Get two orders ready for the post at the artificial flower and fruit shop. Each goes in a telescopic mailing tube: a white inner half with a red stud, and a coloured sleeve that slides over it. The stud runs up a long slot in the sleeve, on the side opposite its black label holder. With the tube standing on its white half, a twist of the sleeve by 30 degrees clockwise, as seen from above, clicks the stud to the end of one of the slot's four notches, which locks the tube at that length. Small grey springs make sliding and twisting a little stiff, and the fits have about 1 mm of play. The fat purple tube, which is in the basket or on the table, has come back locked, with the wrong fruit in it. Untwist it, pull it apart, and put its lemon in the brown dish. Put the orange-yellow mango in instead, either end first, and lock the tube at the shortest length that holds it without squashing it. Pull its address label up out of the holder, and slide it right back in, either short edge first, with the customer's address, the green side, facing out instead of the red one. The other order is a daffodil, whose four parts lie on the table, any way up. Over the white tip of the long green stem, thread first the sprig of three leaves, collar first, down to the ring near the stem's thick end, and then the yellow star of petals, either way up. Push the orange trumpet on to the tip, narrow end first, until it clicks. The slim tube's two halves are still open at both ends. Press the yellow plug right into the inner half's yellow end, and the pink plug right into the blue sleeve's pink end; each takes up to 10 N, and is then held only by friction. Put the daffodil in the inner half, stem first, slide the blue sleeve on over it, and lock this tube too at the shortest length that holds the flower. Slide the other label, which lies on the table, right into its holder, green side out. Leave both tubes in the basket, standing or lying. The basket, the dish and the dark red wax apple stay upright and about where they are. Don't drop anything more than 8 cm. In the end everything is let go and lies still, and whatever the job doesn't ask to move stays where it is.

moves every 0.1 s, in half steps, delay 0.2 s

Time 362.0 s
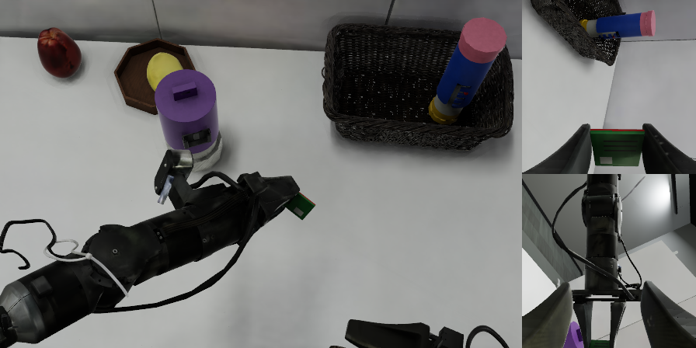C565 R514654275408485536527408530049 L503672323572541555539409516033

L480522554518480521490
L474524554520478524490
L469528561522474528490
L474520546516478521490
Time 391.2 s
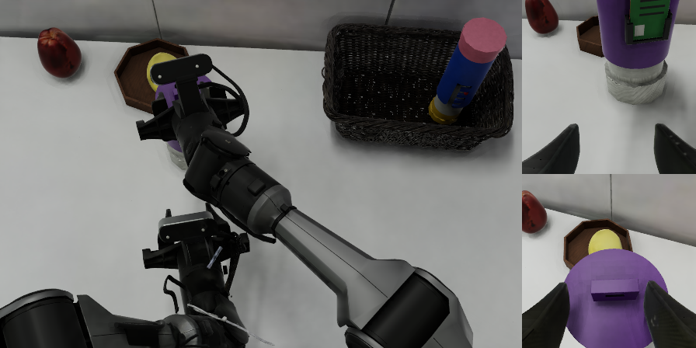C565 R469692367473558577595503531053 L470716332479542588598507520049

R498516520
R497514516
R499512510
R501510508
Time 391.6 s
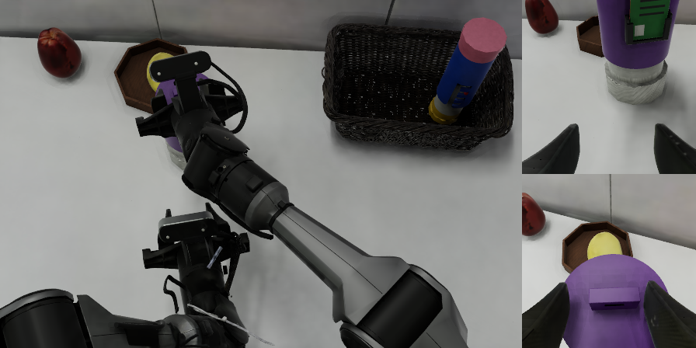C565 R468693369473557577595503531053 L470716332479542588598507520049

R502510506
R502510506
R502510506
R502510506502498498469
R500508504502498498469
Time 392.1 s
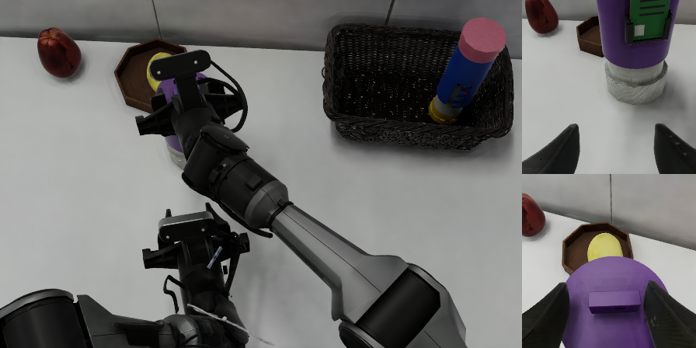C565 R468693370473557578595503531053 L470716332479542588598507520049

R500506502500500498483
R498506498500500498490
R498506498500498498490
R500506500500500498490
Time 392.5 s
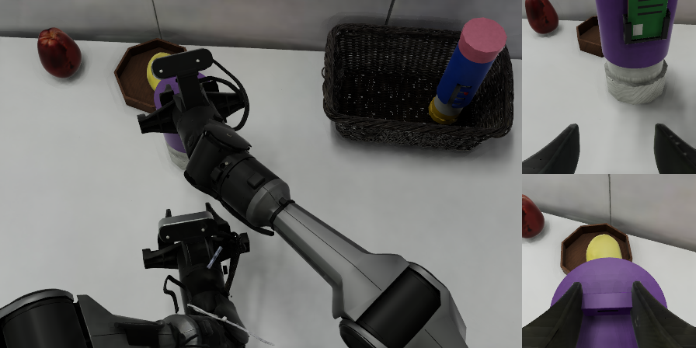C565 R469693370473557578595503531034 L470716332479542588598507520049

R500506500
R500506500
R502506500
R502504500
R500504500
R500504500
R502504500
R502504500
R500504500
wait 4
R502482500
R502462502
R504450500
R504438496
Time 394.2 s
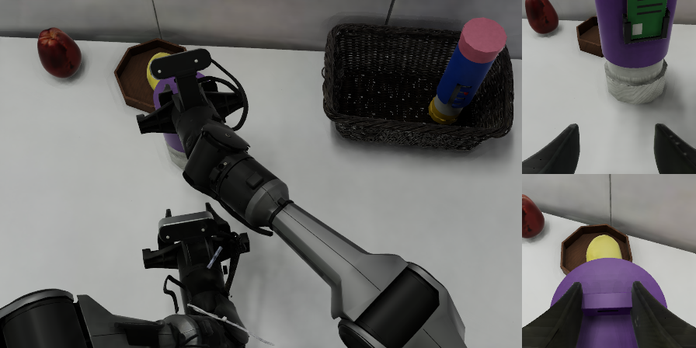C565 R468693371473557578595501532034 L470716332479542588598507520049

R502442496
R502446498504500506490
R502446500507500507490
R500446500507500509490
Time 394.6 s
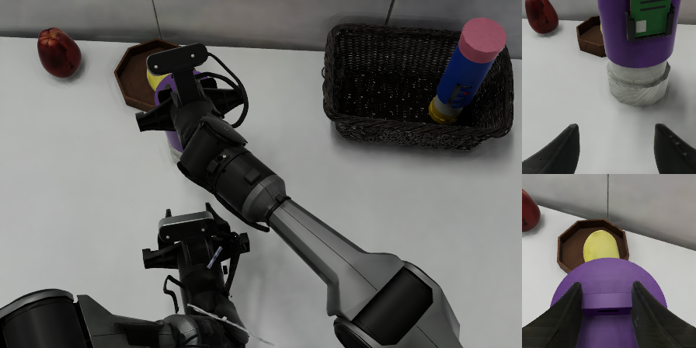C565 R469693370475560576595500531034 L470716332479542588598507520049

R500446500507500509490
R500446500507500507490
R500450500507500507490
R500452500507500507490
R498460500507498507490
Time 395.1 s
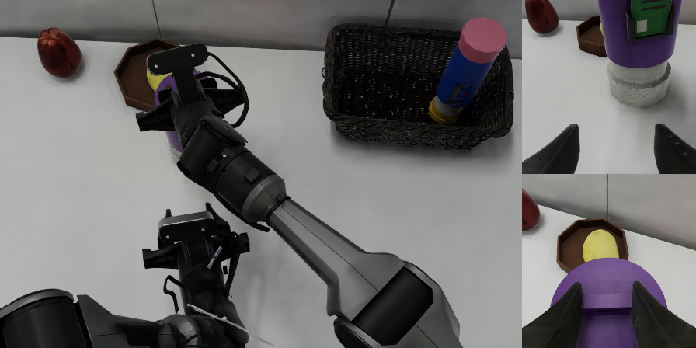C565 R469692370475560576595500531034 L470716332479542588598507520049

R496466502505498508490
R494476502504498506490
R494488500
R494494500
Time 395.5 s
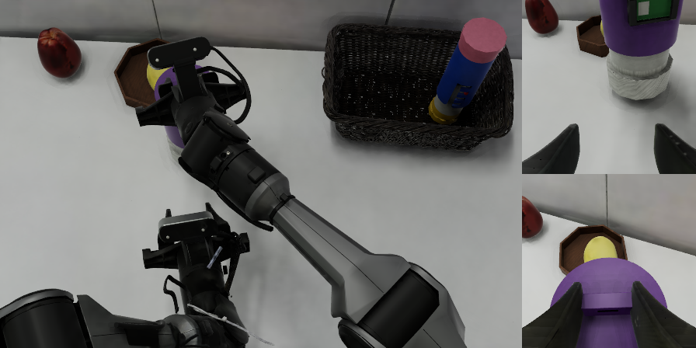C565 R469687370474559577595501531034 L470716332479542588598507520049

R496498502
R498500502
hold
hold
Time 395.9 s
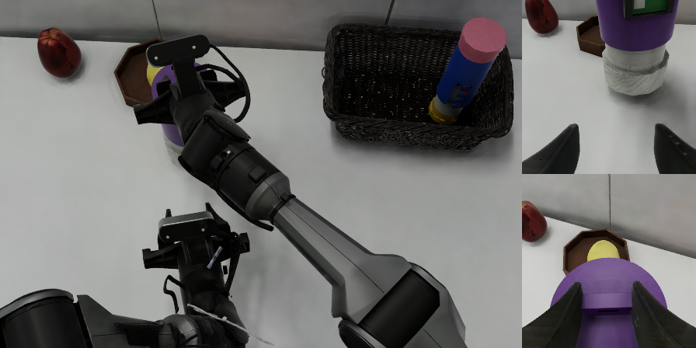C565 R469687370473558577595502532034 L470716332479542588598507520049

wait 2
R521494512500504500490 L484492503500494498510
R542484525500508500490 L467482509502490496510
R563470533502512500490 L449474514503484494540
R575458538502514500490 L435472515503480492538
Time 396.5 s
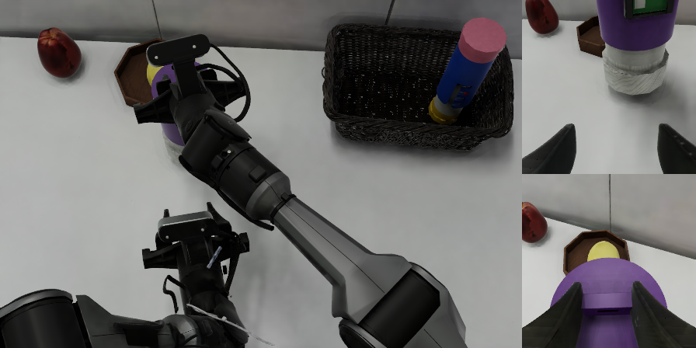C565 R470686371474558577595502531034 L469714332479542588598507520058

R577452536502514500490 L429470516503480490523
R552466522500510500490 L449480510503484492505
R549464516500508500490 L454484506501486492500
R553460516500510502490 L454484506501486492500
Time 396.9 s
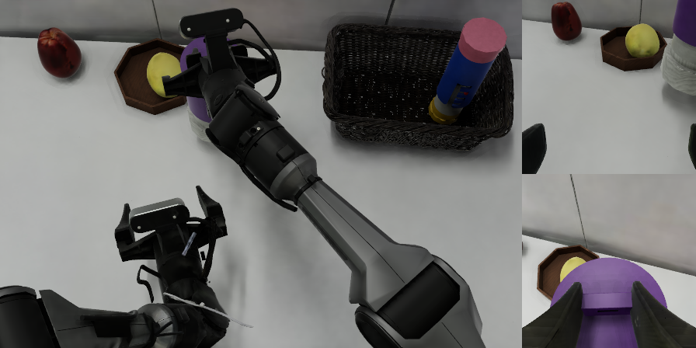C565 R482679379480555581597502523034 L460710335472541587595502530096

R560452517500510502490 L446480506503484492500
R543460512500508502490 L460488503501486494500
R549456514502508502490 L468492503501490494500
R557454513502510502490 L474494500502492496500
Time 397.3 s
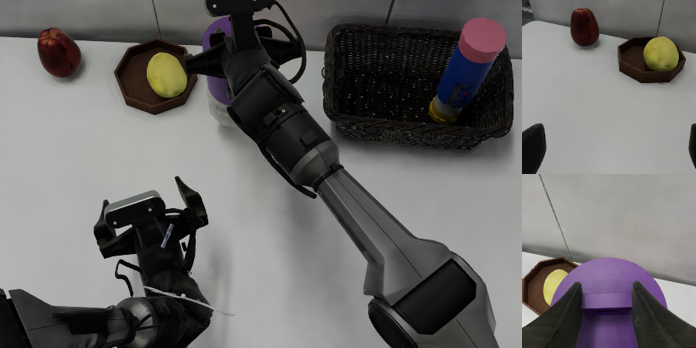C565 R490673382483554582598503519034 L453707336468540586593498535096

R565450515502510502490 L470492500502490496500
R545462508502508502490 L480494502500492496500
R551462508502508500490 L486496501
R559460507500508500490 L490500501
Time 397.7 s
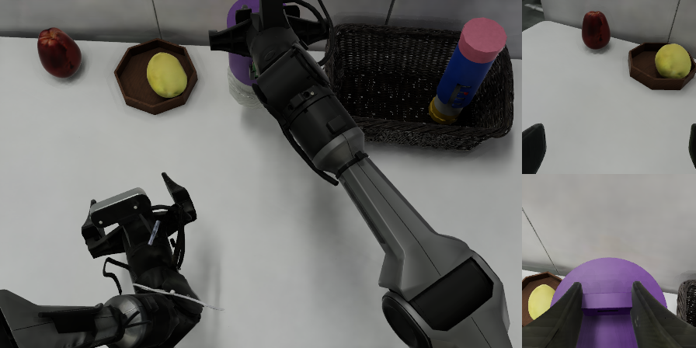C565 R499666385487552584599503514034 L450705336467540585592495538096

R569454508500510500490 L492502499
R548464504500506502490 L492502499
R557466505500508502490 L494502499
R565470507500510500490 L494502500
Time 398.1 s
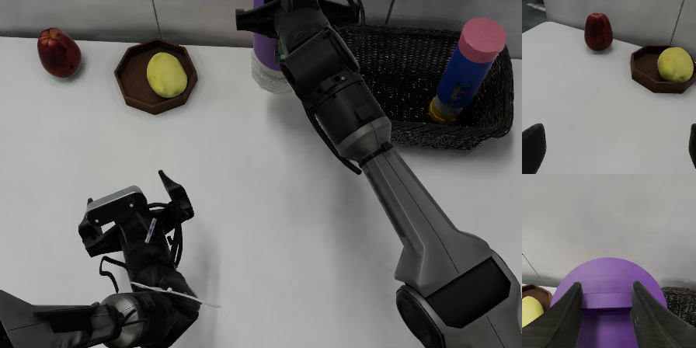C565 R508660387491551585600503509034 L450705336466540585592495539096

R573470506498510500490
R550476502498506502490
R558482503496508500490
R569488504496510500490
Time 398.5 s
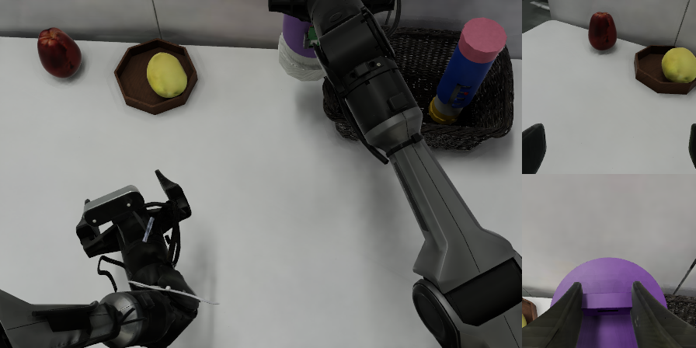C565 R519655388496551586600503503034 L449705336465540584591495541096

R573494504494510500490
R577504506492512501490
R583520505490512499490
R562524503490510499490
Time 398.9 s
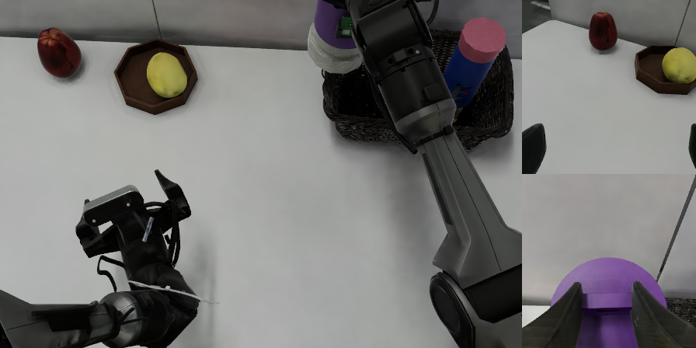C565 R530653390501552585600504497034 L449705336465541584591495541096

R556536503488510499490
R557544505488510499490
R547554504488508501490
R539558505488508501490
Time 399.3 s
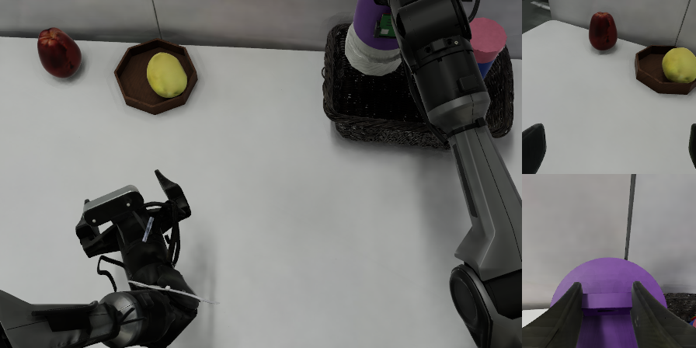C565 R543656391508556583599502489034 L449705336465541584591495540096

R523568506494506502490
R506574505
R499584506
R493588507
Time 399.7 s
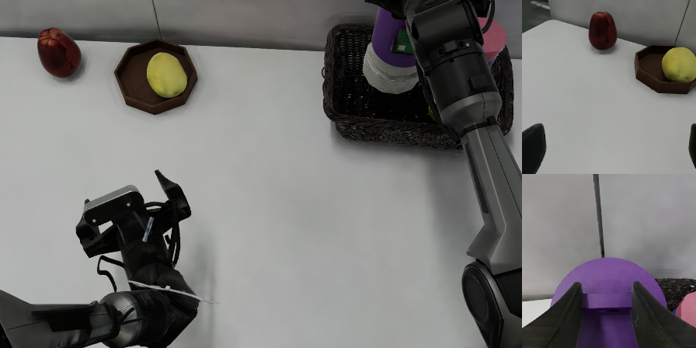C565 R549667391511560579599501485034 L449705336465541584591495540096

R494564504
R496560502500498500490
R498564502
R498564502
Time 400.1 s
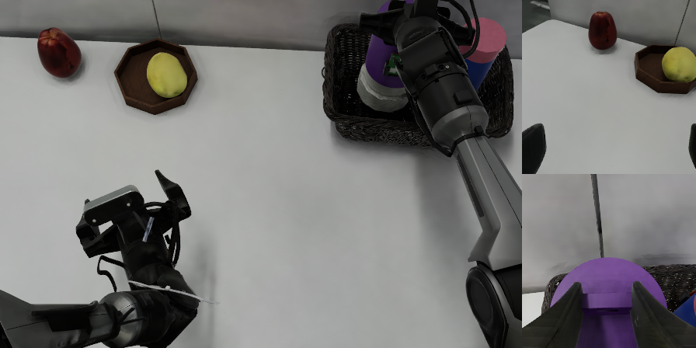C565 R548680391511560579599502485034 L449705336465541584591495540096

R498560500
R498548500
R498542500
R500534500
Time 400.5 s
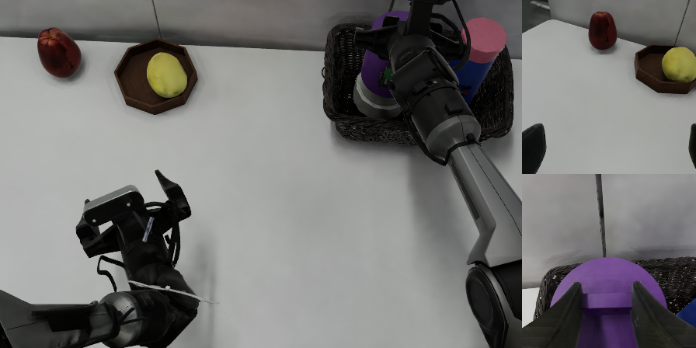C565 R548687391510559580599502486034 L449705336465541584591495540096

R500526500
R500522498
R502520498
R502520498
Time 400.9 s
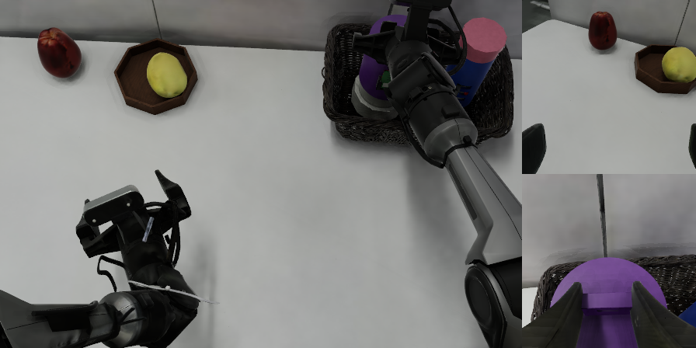C565 R547688392510558581599502486034 L449705336465541584591495540096

R502520498
R502518498496500498523
R502514498496500500523
R502510498498502500514
R506518496494504499500
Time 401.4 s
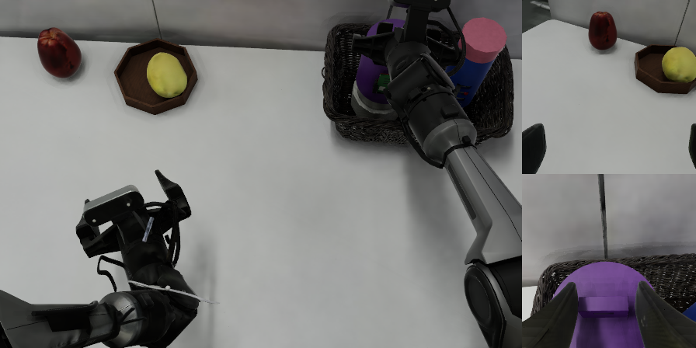C565 R547688392509558581599503487054 L449705336465541584591495540096

R506520496494504499500
R504520496494502499500
R504518496494502499500
R501496482
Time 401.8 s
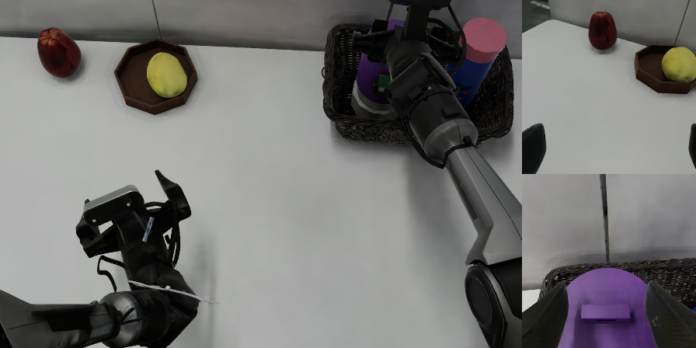C565 R547688392509557581599503487055 L449705336465541584591495540096

R498474470
R494452456
R492440452
R488448457
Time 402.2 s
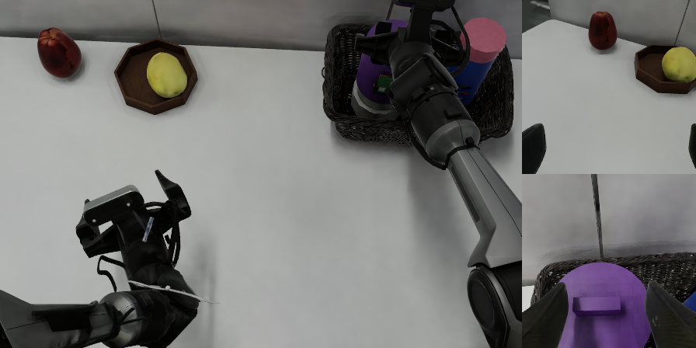C565 R549685389512559580599501485055 L449705336465541584591495540096

R489466459500496502536
R489482459498496502536
R487490463498496500521
R486490471
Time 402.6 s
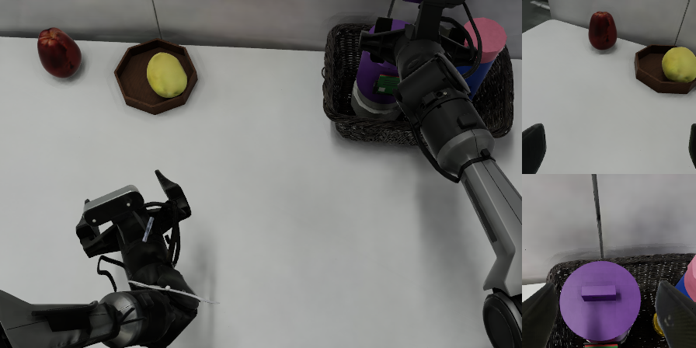C565 R548677382511558580599502485087 L449705336465541584591495540096

R488494475500496502510
R490496477500496502509
R492496479502496502505
R488494481502494502500
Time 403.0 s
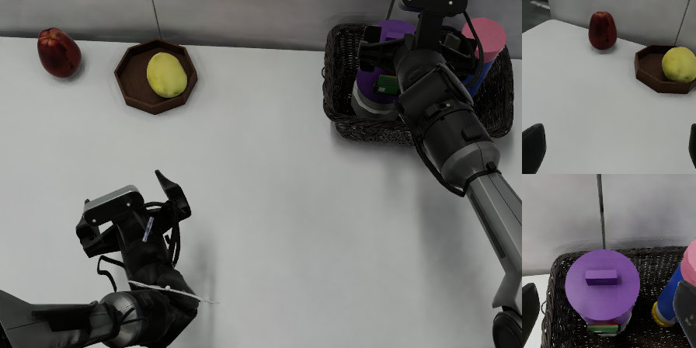C565 R547676378510559580599502486098 L449705336465541584591495540096

R486492481504494502500
R487492485504494500500
R487494489504494500500
R490494495
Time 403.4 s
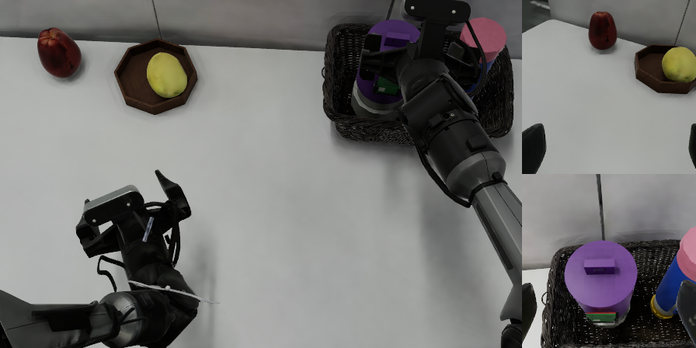C565 R547676375509559580599502487098 L449705336465541584591495540096

R490496497
R490494499
R492494499
R492496499
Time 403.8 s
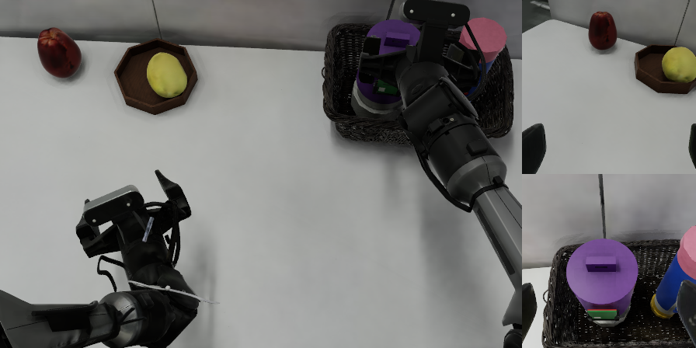C565 R546676375508559580599502488098 L449705336465541584591495540096

R496498498
hold
hold
hold
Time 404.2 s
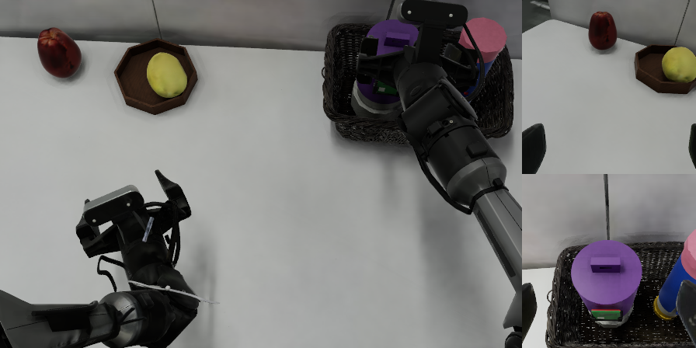C565 R545675375507558581599502490098 L449705336465541584591495540096

hold
hold
hold
hold
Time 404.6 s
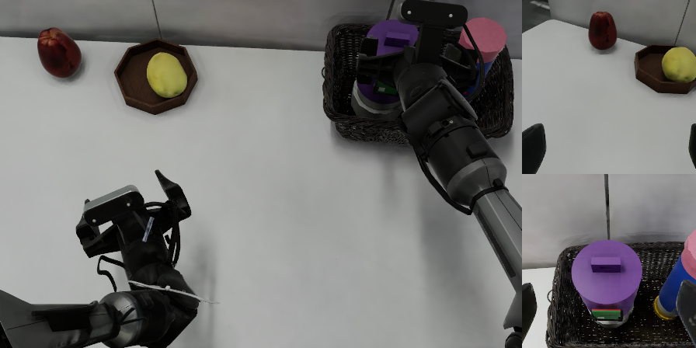C565 R545675375507558581599502490098 L449705336465541584591495540096

hold
hold
hold
hold
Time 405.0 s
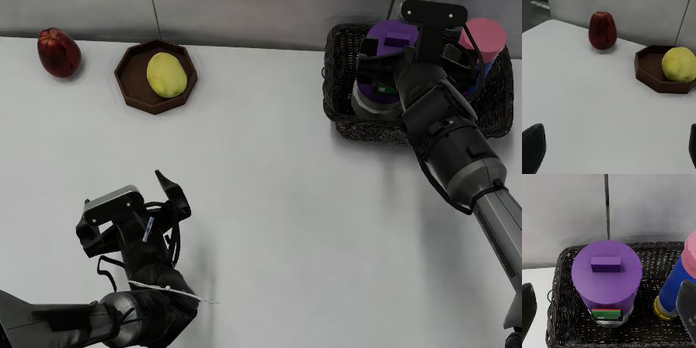C565 R545675375507558581599502490098 L449705336465541584591495540096

hold
hold
hold
hold
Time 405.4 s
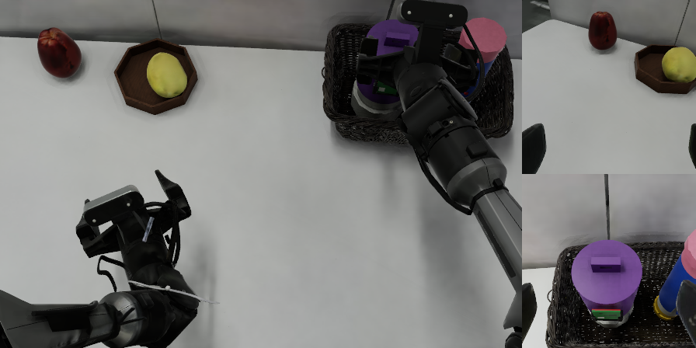C565 R545675375507558581599502490098 L449705336465541584591495540096

done
